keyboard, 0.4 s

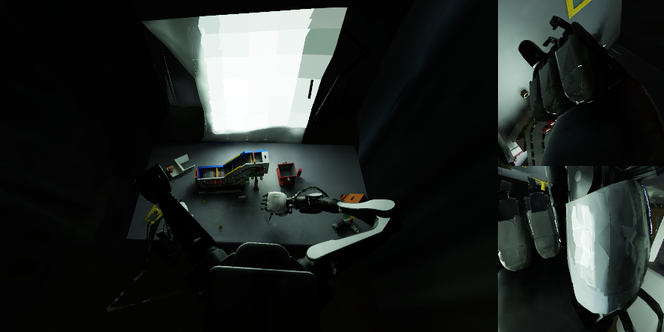R 134 1150 479, -20 97 -16, 95 15 -26, 12, tips 30 90 71, 33 52 75, 27 73 8, 43 70 -3, 56 69 -17. L -295 1165 426, 16 98 9, -51 1 86, 38, tips 26 -101 81, 27 -36 83, 22 -72 16, 38 -71 6, 54 -70 -5. Camera 1221, 1 84 54, 100 -2 0

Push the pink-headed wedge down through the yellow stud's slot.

R> a25 r30 w22 i16 e3 x12 L> x2
